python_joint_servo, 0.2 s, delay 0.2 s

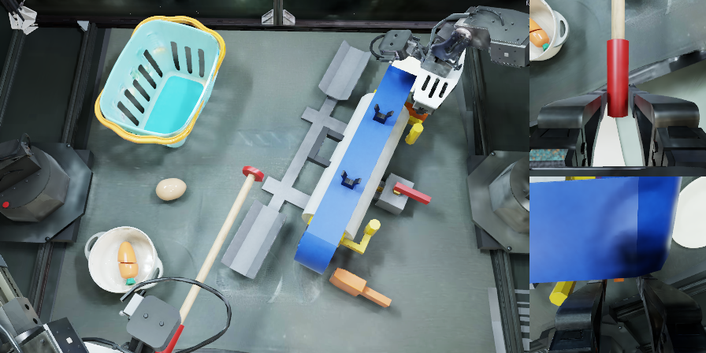R joints -39 -13 41 -2 60 -12, 173 -277 95, 1 1 -100, 89 -46 1, 29. L joints -51 23 -14 17 93 -121, -294 163 177, 31 -12 -94, -39 -92 -1, 20. Camera -280 9 855, 36 2 -93, 2 -100 -1
right.servo_j([-0.689, -0.222, 0.714, -0.029, 1.047, -0.216])
right.gripper.move(0.029)
left.servo_j([-0.895, 0.395, -0.244, 0.301, 1.630, -2.107])
left.gripper.move(0.020)

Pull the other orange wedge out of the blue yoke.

right.servo_j([-0.694, -0.217, 0.723, -0.032, 1.042, -0.221])
left.servo_j([-0.919, 0.500, -0.184, 0.313, 1.475, -2.129])
left.gripper.move(0.000)
